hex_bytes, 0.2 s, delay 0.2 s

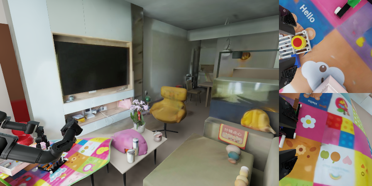R -687 782 1136, -20 86 47, 95 29 -12, 46. L -1067 966 1246, 0 100 0, -89 0 -46, 48. Camera 1021, 0 24 97, 100 0 0

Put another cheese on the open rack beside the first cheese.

80080080080080080070F86E9217B17F67F37146A5
